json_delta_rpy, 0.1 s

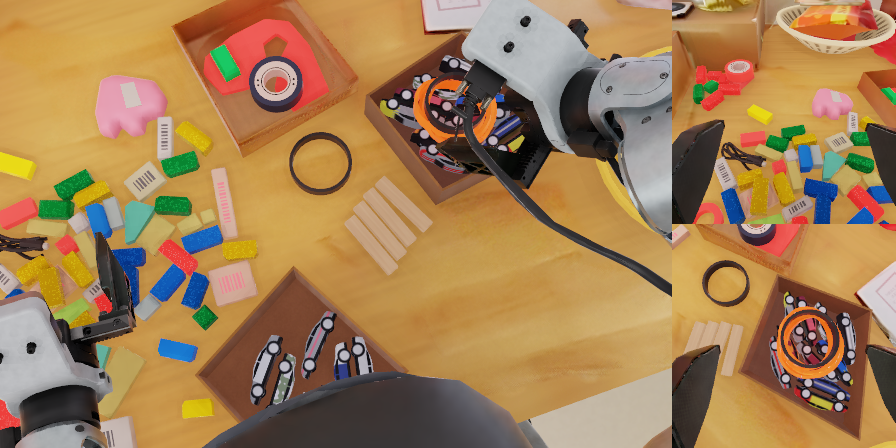R 278 -192 133, 52 34 -79, 53 -85 -1, 81. L 295 148 130, 95 -13 -28, -14 -99 -1, 82. Camera 108 1 730, 21 -9 -97, -40 -91 0

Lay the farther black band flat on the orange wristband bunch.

{"done": true}
